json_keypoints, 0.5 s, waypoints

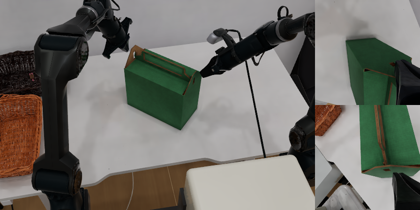R 317 -131 234, 21 66 -72, 68 -63 -37, 0. L 472 102 233, 27 -26 -93, 68 -63 38, 0. Camera -399 157 989, 63 -12 -77, -19 -98 0
{"right": {"points": [291.1, -210.6, 320.0, 309.9, -125.1, 237.3, 323.6, -137.7, 229.8]}, "left": {"points": [439.8, 133.2, 344.5, 479.2, 95.3, 237.3, 465.5, 107.8, 229.7]}}

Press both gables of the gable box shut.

{"right": {"points": [292.4, -211.4, 316.0, 312.2, -125.6, 233.8, 325.7, -138.2, 226.3]}, "left": {"points": [443.8, 136.5, 334.6, 484.5, 98.8, 227.7, 470.5, 111.6, 219.8]}}
